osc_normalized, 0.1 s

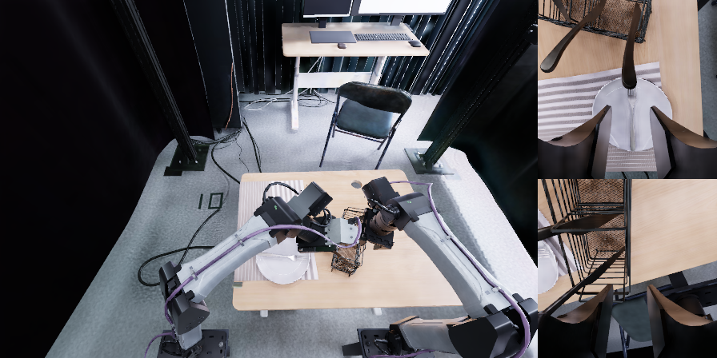R 247 -239 183, 23 -9 -97, -36 -93 0, 35. L 229 -67 243, 4 -61 -79, -98 13 -16, 38. Camera -42 60 878, 62 1 -78, 0 -100 -2

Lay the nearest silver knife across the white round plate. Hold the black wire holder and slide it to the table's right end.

[-0.003, -0.002, -0.016, -0.001, 0.011, 0.002, 0.21, 0.003, -0.009, -0.011, 0.007, -0.001, 0.002, 0.09]
